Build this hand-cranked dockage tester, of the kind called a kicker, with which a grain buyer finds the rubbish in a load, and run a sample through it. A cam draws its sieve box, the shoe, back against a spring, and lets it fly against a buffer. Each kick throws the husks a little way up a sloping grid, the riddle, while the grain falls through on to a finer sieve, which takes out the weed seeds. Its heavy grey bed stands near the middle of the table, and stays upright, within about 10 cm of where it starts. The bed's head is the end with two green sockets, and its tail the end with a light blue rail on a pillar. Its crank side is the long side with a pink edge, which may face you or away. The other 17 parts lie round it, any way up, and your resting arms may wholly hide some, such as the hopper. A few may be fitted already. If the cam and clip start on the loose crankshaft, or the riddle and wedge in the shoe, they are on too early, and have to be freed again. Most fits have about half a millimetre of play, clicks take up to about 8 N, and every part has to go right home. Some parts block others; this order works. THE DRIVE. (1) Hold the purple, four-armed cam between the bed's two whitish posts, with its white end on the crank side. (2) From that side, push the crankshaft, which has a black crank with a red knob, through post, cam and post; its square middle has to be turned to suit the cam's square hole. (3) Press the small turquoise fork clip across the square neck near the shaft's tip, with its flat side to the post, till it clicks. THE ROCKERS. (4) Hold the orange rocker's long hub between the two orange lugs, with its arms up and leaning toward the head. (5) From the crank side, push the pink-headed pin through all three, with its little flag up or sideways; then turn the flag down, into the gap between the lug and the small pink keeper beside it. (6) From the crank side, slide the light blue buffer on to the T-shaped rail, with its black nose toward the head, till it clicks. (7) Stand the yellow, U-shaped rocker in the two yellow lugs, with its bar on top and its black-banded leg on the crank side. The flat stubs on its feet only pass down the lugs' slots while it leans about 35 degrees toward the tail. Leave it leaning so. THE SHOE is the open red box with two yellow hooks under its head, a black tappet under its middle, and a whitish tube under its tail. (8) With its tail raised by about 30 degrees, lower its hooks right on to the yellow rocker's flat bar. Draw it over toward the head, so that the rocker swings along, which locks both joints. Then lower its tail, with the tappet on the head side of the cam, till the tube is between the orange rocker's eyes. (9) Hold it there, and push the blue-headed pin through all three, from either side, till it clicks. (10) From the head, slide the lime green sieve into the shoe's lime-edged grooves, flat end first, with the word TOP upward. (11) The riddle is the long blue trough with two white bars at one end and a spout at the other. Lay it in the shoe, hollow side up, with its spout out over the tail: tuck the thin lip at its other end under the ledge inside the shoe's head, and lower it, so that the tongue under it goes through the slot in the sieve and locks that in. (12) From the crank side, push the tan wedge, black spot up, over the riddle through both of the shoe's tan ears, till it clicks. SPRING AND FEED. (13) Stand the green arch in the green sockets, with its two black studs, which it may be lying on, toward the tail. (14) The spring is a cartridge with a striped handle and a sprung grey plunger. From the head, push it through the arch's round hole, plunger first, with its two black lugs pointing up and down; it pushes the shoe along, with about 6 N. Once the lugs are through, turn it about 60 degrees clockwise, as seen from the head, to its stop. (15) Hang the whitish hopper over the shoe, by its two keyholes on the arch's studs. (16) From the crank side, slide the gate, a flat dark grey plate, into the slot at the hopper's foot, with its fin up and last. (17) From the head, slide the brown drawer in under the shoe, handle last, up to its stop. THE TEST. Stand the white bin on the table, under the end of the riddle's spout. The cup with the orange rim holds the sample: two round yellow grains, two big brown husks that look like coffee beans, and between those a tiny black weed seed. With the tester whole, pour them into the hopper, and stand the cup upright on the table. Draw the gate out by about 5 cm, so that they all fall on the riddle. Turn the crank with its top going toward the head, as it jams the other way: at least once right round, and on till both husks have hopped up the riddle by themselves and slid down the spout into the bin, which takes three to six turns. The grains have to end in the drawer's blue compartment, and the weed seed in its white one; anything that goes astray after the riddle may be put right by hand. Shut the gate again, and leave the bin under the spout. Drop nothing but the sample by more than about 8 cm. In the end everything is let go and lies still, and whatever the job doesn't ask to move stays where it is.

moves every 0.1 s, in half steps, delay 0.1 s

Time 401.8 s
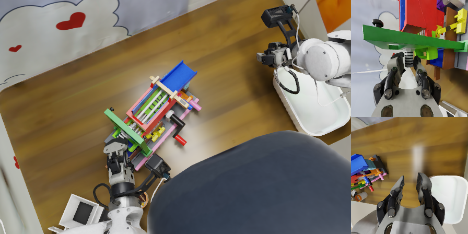C577 R559713345464584540591522536033e630606286 L463710286484529594529593476023e406653213

hold
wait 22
L502500501501500503490
L501498498504500506490
L503498499506502507490e503526471
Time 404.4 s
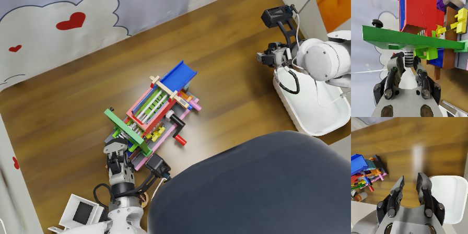C577 R559713345464584540591522536033e630606286 L463710286484529594528593477023e406654213

L500500500500500500490
L500500500500500500490
hold
hold
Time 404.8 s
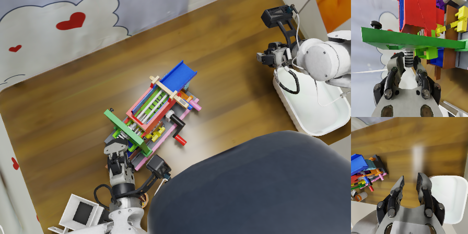C577 R559713345464584540591522536033e630606286 L463711285483528595526594477022e406656210

hold
Le501494513
Le501494513
L504498502
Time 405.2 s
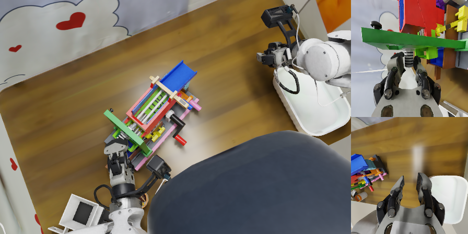C577 R559713345464584540591522536033e630606286 L463711285483527595526594477022e406656210

hold
hold
hold
hold
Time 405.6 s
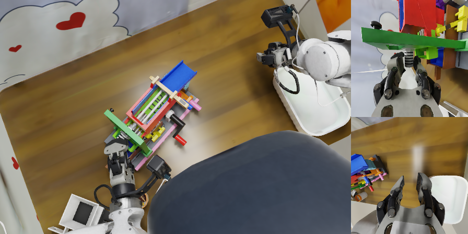C577 R559713345464584540591522536033e630606286 L463711285483527595525594477022e406656211

hold
hold
hold
hold
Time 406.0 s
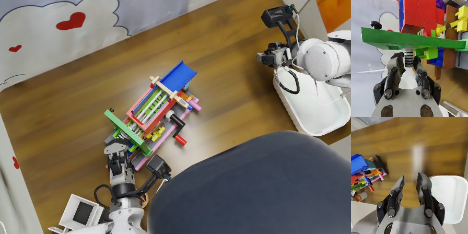C577 R559713345464584540591522536033e630606286 L463711285483527595525594477022e406656211

hold
hold
hold
hold
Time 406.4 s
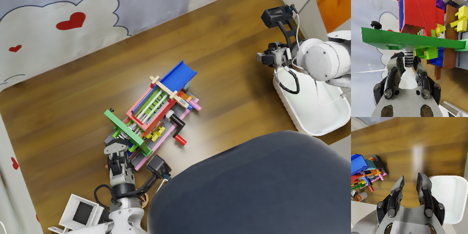C577 R559713345464584540591522536033e630606286 L463711285483527595525594477022e406656211

hold
hold
L502498501502502501522
L502498501502502501522
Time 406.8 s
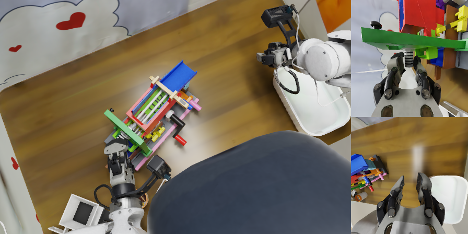C577 R559713345464584540591522536033e630606286 L463711285483527595525594477022e406656211

L502498501500500500518
hold
hold
hold
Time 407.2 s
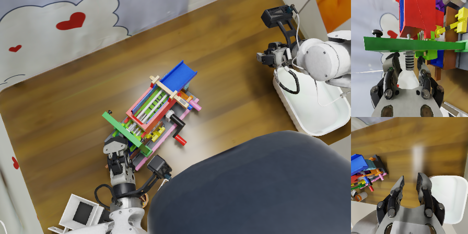C577 R559713345464584540591522536033e630606286 L463710286484527595525594478043e406656211

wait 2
L499498497
L502490486e495510461
L502482475e493512445
L495496465494502493500
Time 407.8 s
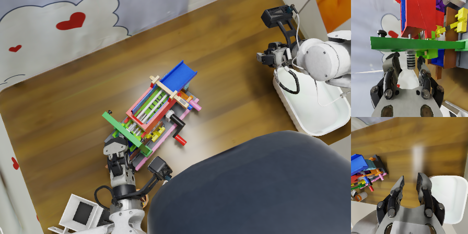C577 R559713345464584540591522536033e630606286 L463709284484527595525594478043e406656208

L491508464490504487500
L480532466483500484494
L474552468476500479494e483474447
L480534481486500488500e489484459
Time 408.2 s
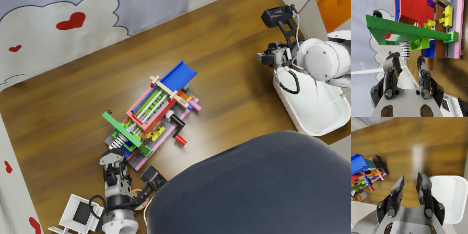C577 R559713345464584540591522536033e630606286 L462713277489537592534589468041e403653199

L476536470484492487495
L474552454477490482495
L484534465484494487500
L483530463486492486495
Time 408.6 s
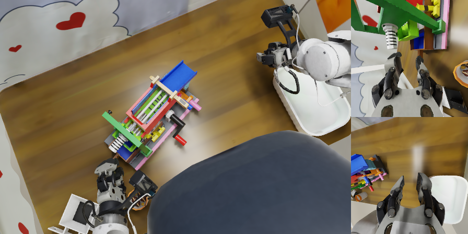C577 R559713345464584540591522536033e630606286 L458720272491549587544580460035e401649192

L482536449482488480500
L482532454484490487500
L484526454488490486500
L481530442486486481500
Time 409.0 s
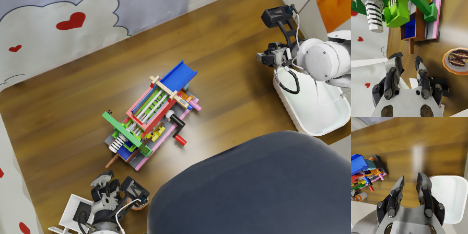C577 R559713345464584540591522536033e630606286 L454727263491560580557569455031e400646185

L479530441485486485500
L478526443488486486494
L476526438492484484494e507478447
L472530432492484484500e508476445
